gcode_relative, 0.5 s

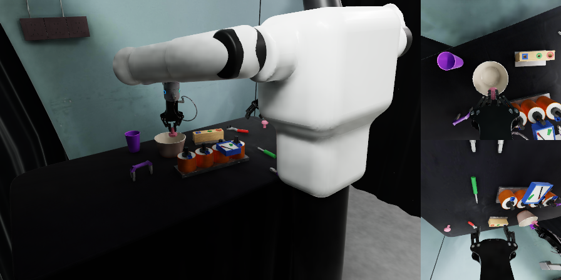R 435 -175 167, 45 17 -88, -9 98 15, 71. L 580 126 124, 25 -6 -97, -24 -97 0, 14. Camera -438 532 525, 80 -46 -39, -50 -87 -1

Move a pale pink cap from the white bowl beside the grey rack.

T1 G91 G1 X0.0 Y0.0 Z0.0 A0.0 B0.0 C0.0 S72.4
T2 G91 G1 X-78.1 Y0.4 Z34.1 A-0.1 B0.4 C-15.3 S0.0
